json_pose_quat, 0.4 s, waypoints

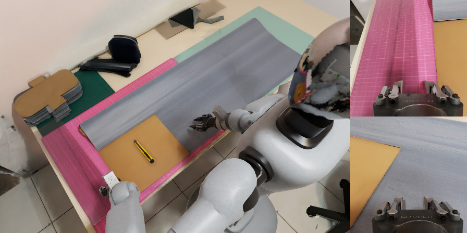R 358 -7 59, 67 21 -71, 31 -95 0, 41. L 401 503 17, 59 15 -80, 2 -99 -16, 45. Camera -2 428 1053, 39 -34 -86, -65 -76 0
{"right": {"position": [0.358, -0.007, 0.059], "rotation": [0.057, -0.913, -0.145, -0.378], "gripper": 0.041}, "left": {"position": [0.401, 0.503, 0.017], "rotation": [0.081, -0.948, 0.013, -0.309], "gripper": 0.045}}

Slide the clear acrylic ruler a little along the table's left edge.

{"right": {"position": [0.359, -0.007, 0.059], "rotation": [0.057, -0.912, -0.145, -0.379], "gripper": 0.042}, "left": {"position": [0.400, 0.520, 0.016], "rotation": [0.080, -0.948, 0.014, -0.308], "gripper": 0.047}}
